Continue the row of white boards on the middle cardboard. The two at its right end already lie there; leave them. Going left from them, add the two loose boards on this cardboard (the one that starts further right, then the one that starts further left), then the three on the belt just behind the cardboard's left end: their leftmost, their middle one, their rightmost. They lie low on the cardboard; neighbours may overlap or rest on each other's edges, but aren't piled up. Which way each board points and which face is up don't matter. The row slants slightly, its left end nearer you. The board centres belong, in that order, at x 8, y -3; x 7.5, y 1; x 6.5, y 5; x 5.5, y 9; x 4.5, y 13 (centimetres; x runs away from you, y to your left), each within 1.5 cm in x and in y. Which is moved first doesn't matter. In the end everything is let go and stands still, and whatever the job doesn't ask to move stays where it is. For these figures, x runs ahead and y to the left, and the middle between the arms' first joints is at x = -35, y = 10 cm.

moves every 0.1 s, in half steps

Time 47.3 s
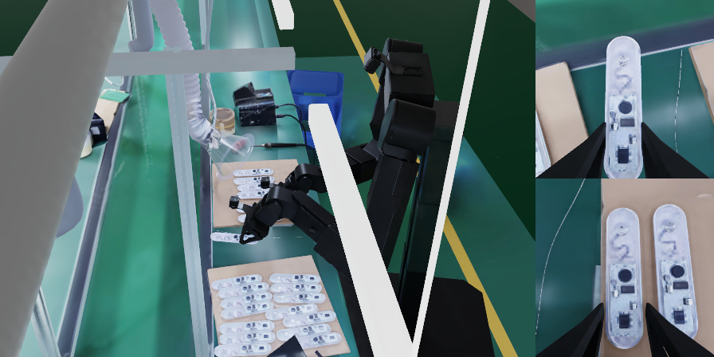C534 R502805640445583496494501600040e582781693 L481795600445583508514500599033e558768541

R500500500 Le493492493
R502476502 Le491492491
R505452503
R504454530499500504505
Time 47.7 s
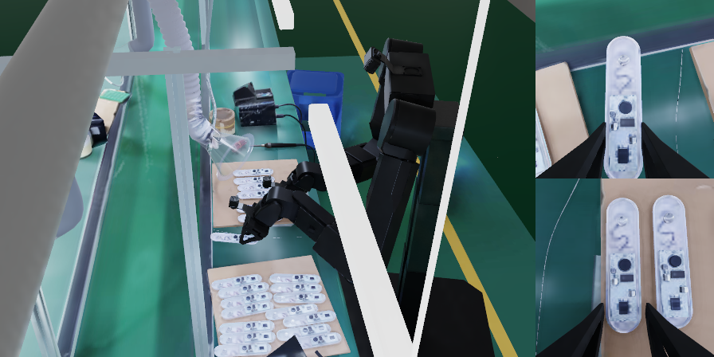C534 R505803640447585497494500600040e582781695 L481795600445583508514500599033e557767541

R500464559497502508505
R504482574501504504500
R505484578499508504508 L507504519
R506482572497506505508 L514506541500496500490
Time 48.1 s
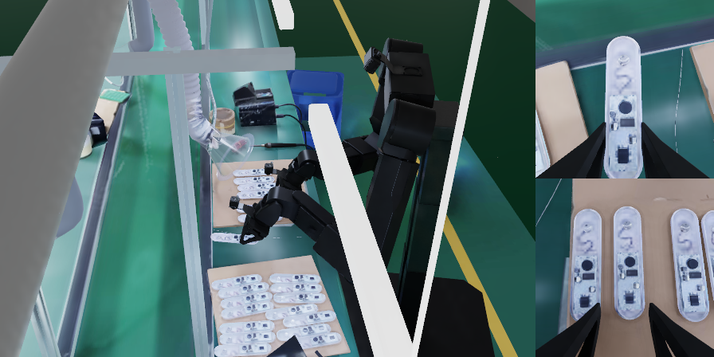C534 R505799653445583498495499600048e584779705 L481795601445583506512500599033e557767542

R511488581498506502505 L516506556
R509488583498506502508 L518508574502498498490
R509486582498508502507 L518506570
R509486580500508502505e539486547 L519510578502496500490
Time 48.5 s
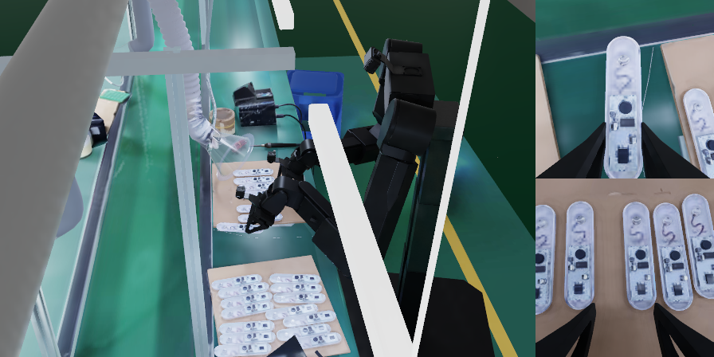C534 R507798668445583499498499600056e590776717 L485794614444582506509499600033e555772553

R511486577500506502500 L520512576
R513488579498508502500 L522516574499496496490e489516566
R511486583501506504500 L520514572498496498490
R511488581498506502500 L516510574498496500490
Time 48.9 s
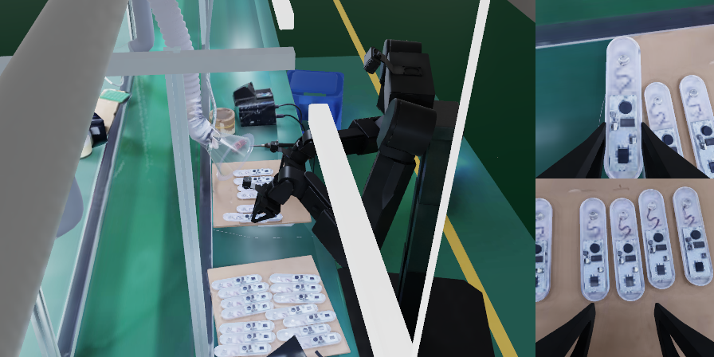C534 R510798682445583500500500600057e596772727 L489795627443582504506499600033e554775565

R511488581500506502500 L520512576500496498490
R509486582501508504500 L522514576497496496490
R511488579500506502500 L520512572498496498490
R513488577500506502500 L520512574498496498490e515510583
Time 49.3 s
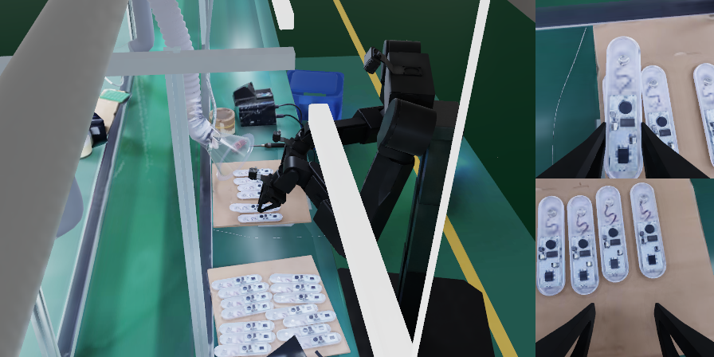C534 R512797697444583501503500600057e602766736 L493796641443582502502499600033e554777580

R510488575503506504500 L520512570498496498490e521508580
R509488565500506502500 L526516569499494496490
R507490552 L521518550497494496490
R504488544 L524524543497498494490
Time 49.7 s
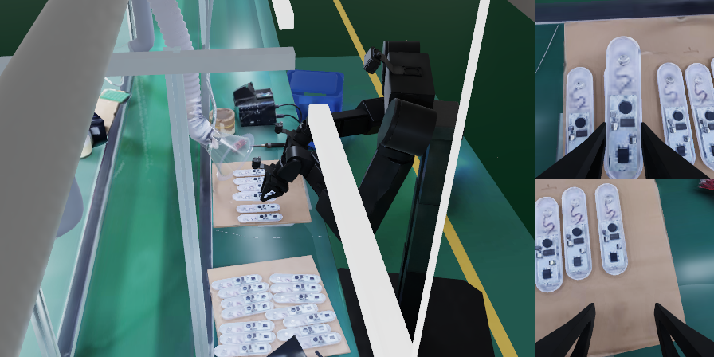C534 R513796708444583502504500600057e607761743 L495796654443582501499498600033e556778593

R504492532 L520520532
R505494520 L518516526495498497490
R501496510 L515514522
R501496506 L515514524
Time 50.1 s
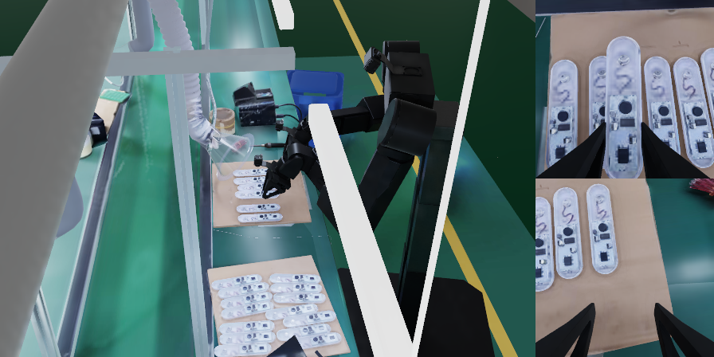C534 R514795710444583503505500600057e608759745 L496797658444583500498499600033e557777598

R501496506 L515512520
R501496506 L512510516498498500490
R501496506 L509516509
R501496504 L511522507e498498500
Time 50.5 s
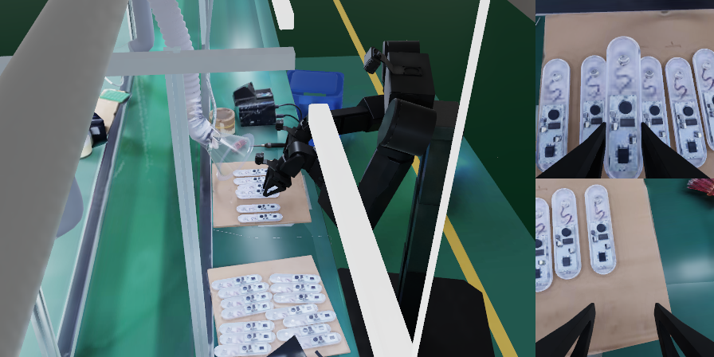C534 R514795711444583503505500600057e609759745 L497797661443582500496498600033e557777600

L512528502e493498495
L508520501
L503514492
L501510494
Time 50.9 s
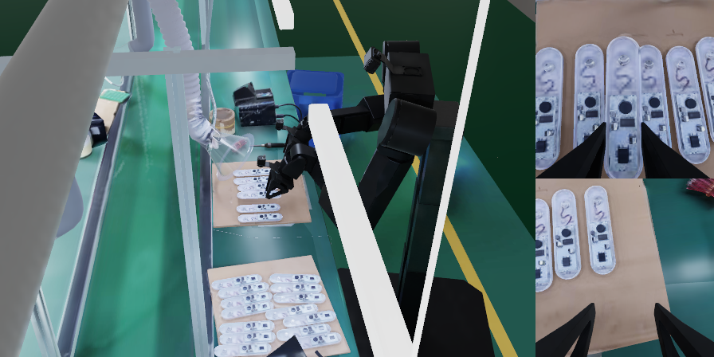C534 R514795711444582503505500600057e609759745 L499799662444583500497498600033e557777600

L501508496
L501508496
L501508496
L501508496
L502506498
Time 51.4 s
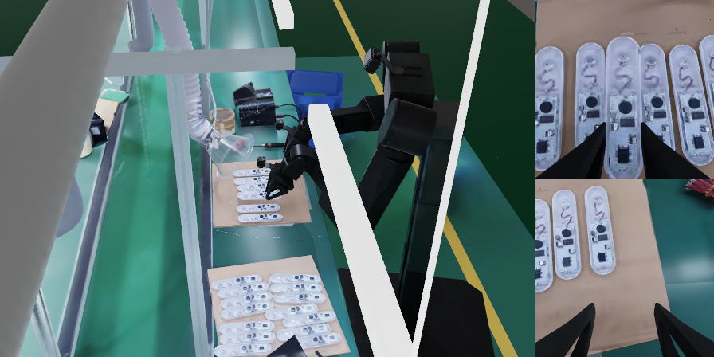C534 R514795711443582503505500600057e609759745 L499800661444583499497499600033e557777600

hold
hold
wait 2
L496508501500496498490
L492518501500494498490
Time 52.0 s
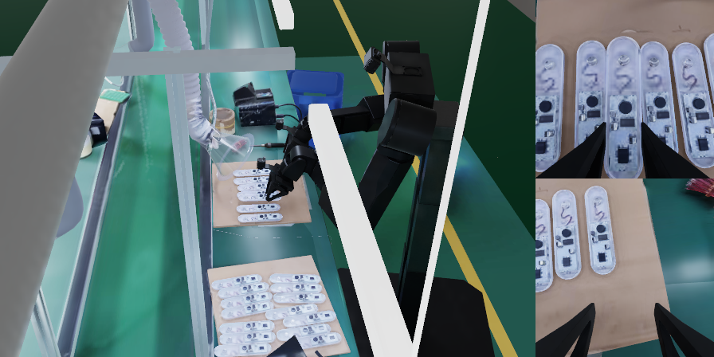C534 R514795711443582503505500600057e609759745 L499802661444583497496500600033e557777600

L490520503500494498490
L493514507502494498490
L495510507
L498508502e484494498
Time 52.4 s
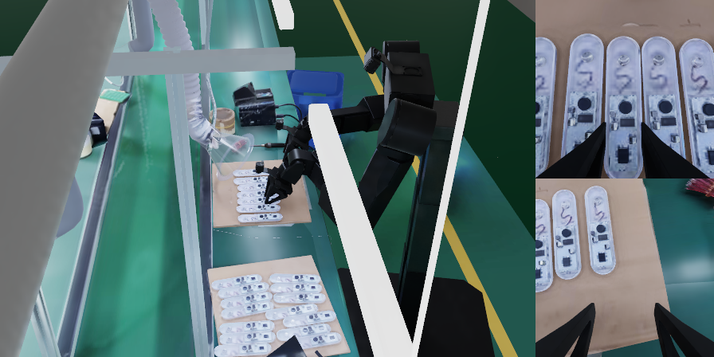C534 R514795711443582503505500600057e609759745 L498805661445584496493500600033e557777602

Le483494496
L494496501
L498500498
L498498498
hold
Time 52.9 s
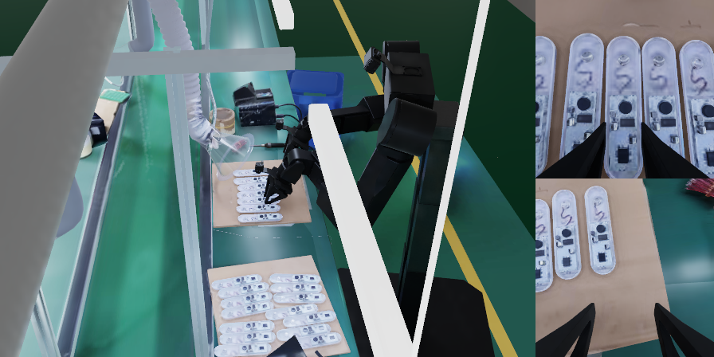C534 R514795711443582503505500600057e609759745 L498805661445584496492500600033e555776601

L498498498500500502514
L498498498500500502508
hold
hold
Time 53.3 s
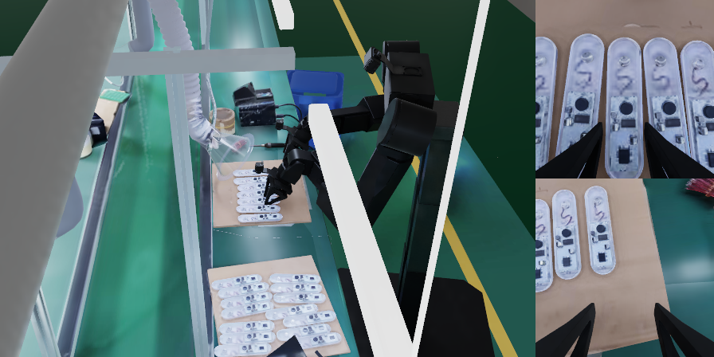C534 R514795711443582503505500600057e609759745 L497805661445583496492500600040e555776601

hold
hold
L498486500500510502500
L494474499499520506500
L490458489501524510500
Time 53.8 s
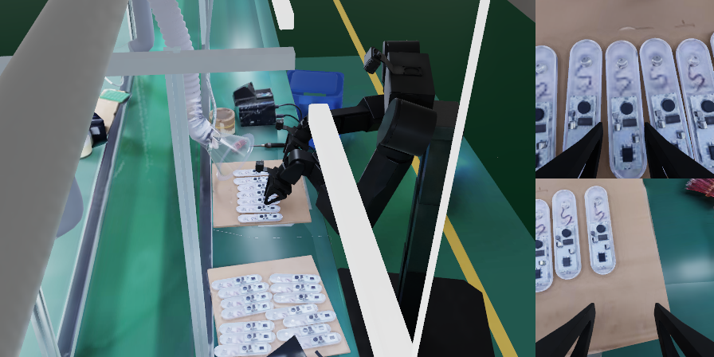C534 R514795711443582503505500600057e609759745 L497803660444583500501501600040e554777597

L494452483503524510500
L501462462505516507506
L508476440505506503506e494500426
L510488442e501500435
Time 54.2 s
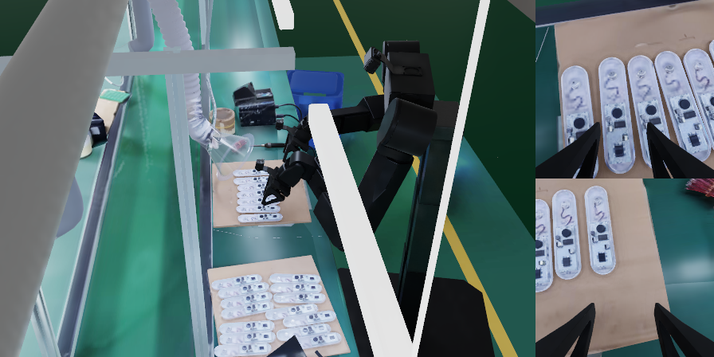C534 R514795711443582503505500600057e609759745 L496798651440580505510501600045e552776584

L512488444502504500507
L518488441503504495507
L519492433
L515490429502502498508e529502433
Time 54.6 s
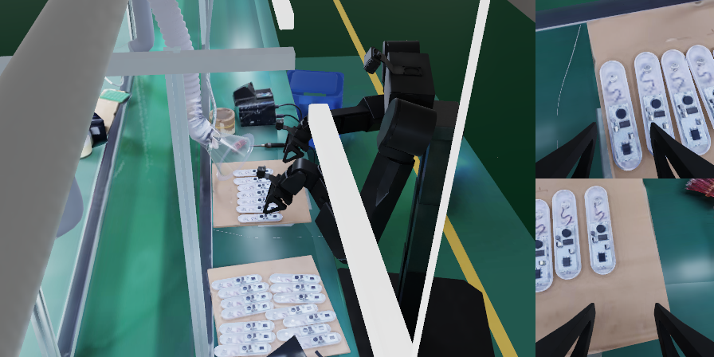C534 R514795711443582503505500600057e609759745 L498796638441581506512501599053e552776570

L515484433502502498507e532500435
L517482435
L514458438504502497500
L512436440
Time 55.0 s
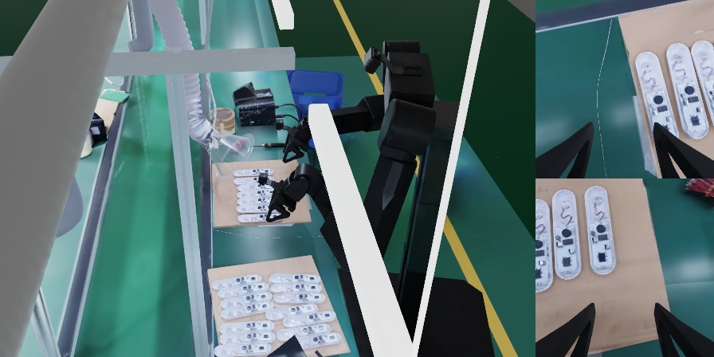C534 R514795711443582503505500600057e609759745 L501792625445583506513501599058e557775560

L504420459
L501420478503500506500e635560585
L498448498505500505500e635564599
L522496501517488492500e597542574
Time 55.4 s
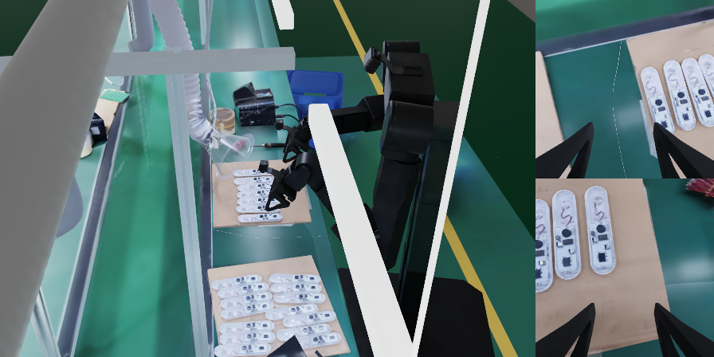C534 R514795711443582503505500600057e609759745 L501780622443582509515500599058e569780566

L509504491501494496500
L492494489
L498496500e494498497
L503498506e488496489
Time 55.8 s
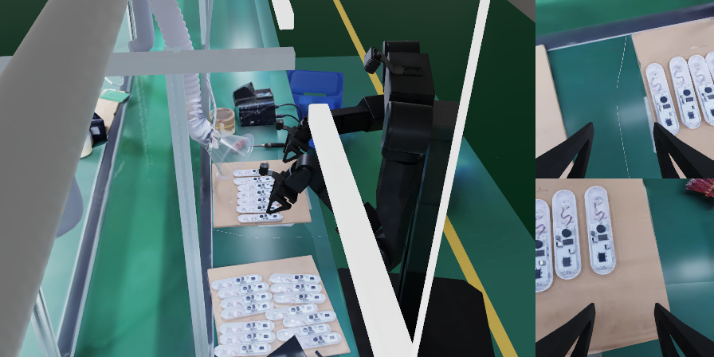C534 R514795711443582503505500600057e609759745 L501780620443582507513501599058e573781568

L503500504e488496487
L503500504e488496487
L503498504e488496487
Le490496487
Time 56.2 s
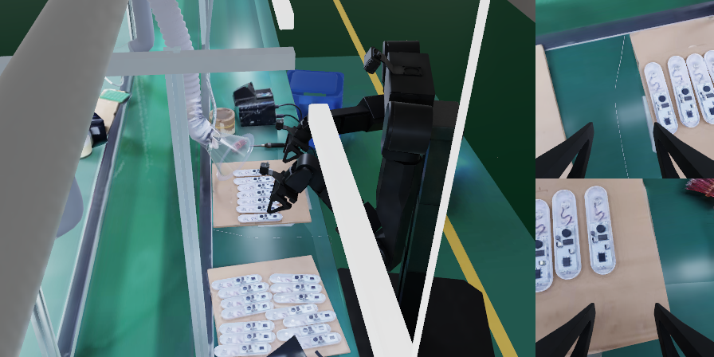C534 R514795711443582503505500600057e609759745 L501780620443582507514500599058e573781568

Le486496488
Le485494482
Le485494482
Le485494482
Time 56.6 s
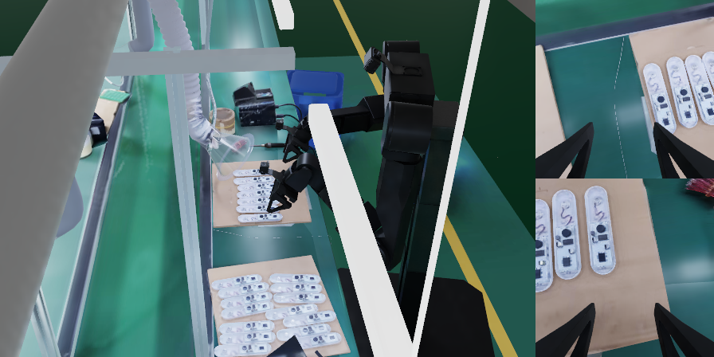C534 R514795711443582503505500600057e609759745 L501779620443582508513500599058e574781569

Le485494482
Le485494482
Le485494482
Le485494482
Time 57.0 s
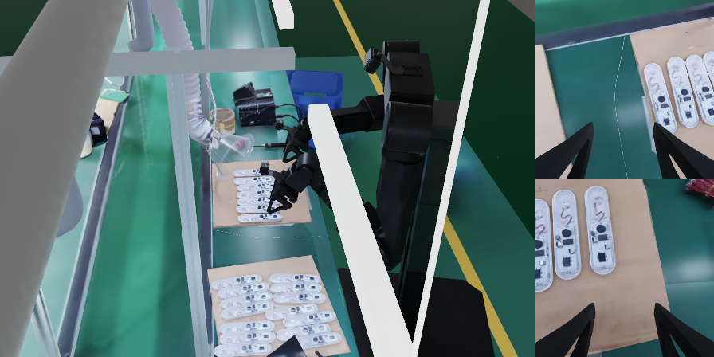C534 R514795711443582503505500600057e609759745 L501780620443582507513500599058e574781569

Le483494482
Le483494482
Le483494482
Le483494482
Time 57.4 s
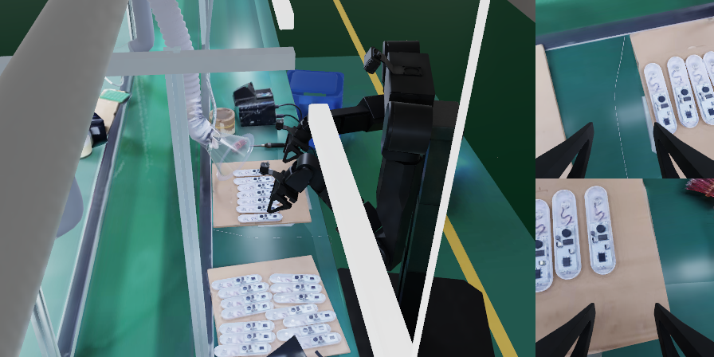C534 R514795711443582503505500600057e609759745 L501780620443582507513500599058e574781569

Le483494482
Le483494482
Le483494482
Le483494482
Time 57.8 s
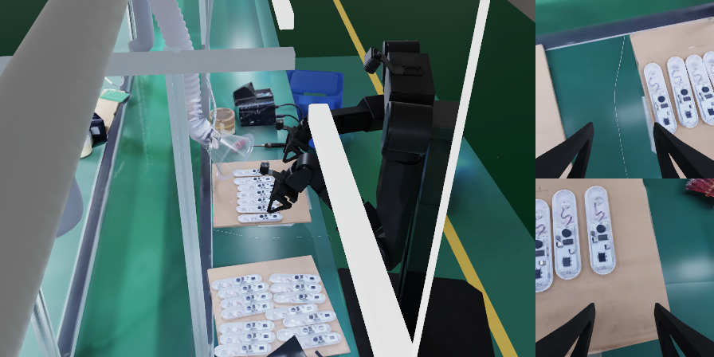C534 R514795711443582503505500600057e609759745 L501780620443582507513500599058e574781569

Le483494482
Le483494482
Le483494482
done
